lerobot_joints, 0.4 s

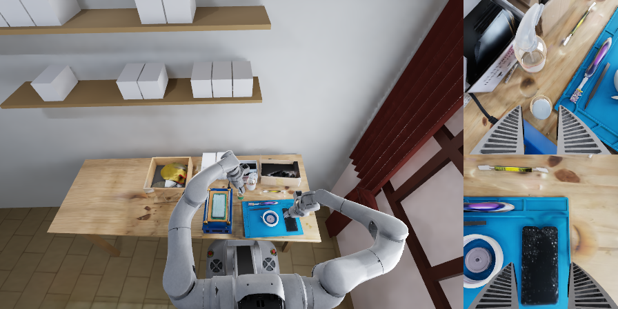R joints 15 -75 -123 -115 134 -38 -48, 459 -294 66, 22 1 -98, 4 -100 0, 82. L joints -12 8 114 -53 -82 60 -26, 622 17 117, 13 -18 -97, -81 -58 0, 54. Camera -95 68 1306, 64 0 -76, -1 -100 -1
{"right_j1.pos": 15.3, "right_j2.pos": -74.7, "right_j3.pos": -122.8, "right_j4.pos": -115.5, "right_j5.pos": 133.6, "right_j6.pos": -37.9, "right_j7.pos": -48.2, "right_grip.pos": 68, "left_j1.pos": -11.6, "left_j2.pos": 8.2, "left_j3.pos": 113.7, "left_j4.pos": -53.2, "left_j5.pos": -82.1, "left_j6.pos": 59.7, "left_j7.pos": -26.4, "left_grip.pos": 45}

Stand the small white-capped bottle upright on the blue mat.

{"right_j1.pos": 21.3, "right_j2.pos": -81.0, "right_j3.pos": -121.2, "right_j4.pos": -119.9, "right_j5.pos": 135.8, "right_j6.pos": -42.6, "right_j7.pos": -52.0, "right_grip.pos": 70, "left_j1.pos": -9.3, "left_j2.pos": 6.2, "left_j3.pos": 114.3, "left_j4.pos": -50.0, "left_j5.pos": -81.0, "left_j6.pos": 58.0, "left_j7.pos": -27.3, "left_grip.pos": 45}
